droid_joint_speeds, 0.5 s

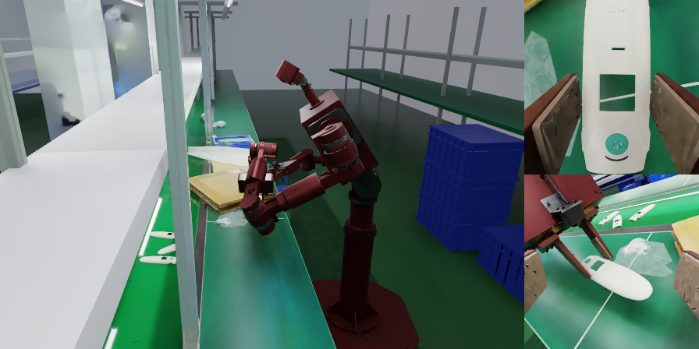R joints 95 -101 -92 -120 64 55 -58, 410 -65 144, 63 75 -21, 65 -66 -38, 74. L joints -6 85 -17 -109 -65 88 -5, 454 50 87, -2 -40 -92, -100 0 2, 38. Base. Head 6 60. Camera 329 1570 762, 6 -94 -34, -100 -7 0

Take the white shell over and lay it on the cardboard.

[0.80, -0.09, -0.05, 0.24, -0.42, 0.84, 0.05, 0.00, 0.00, 0.00, 0.00, 0.00, 0.00, 0.00, 0.00, 1.00, 0.000, 0.000, 0.000, 0.00, 0.00]
